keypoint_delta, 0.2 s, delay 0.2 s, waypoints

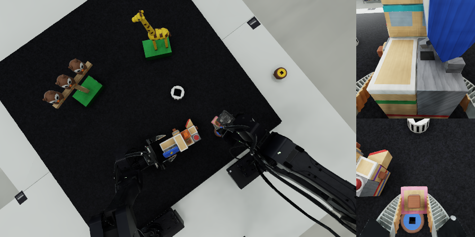R 159 711 23, -49 81 33, 61 4 79, 30. L -43 788 -74, 84 25 48, 50 1 -87, 90. Camera 833, 0 100 6, 100 0 0

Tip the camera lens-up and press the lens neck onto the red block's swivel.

R500501500513500517486498483 L504502499502501492500500502
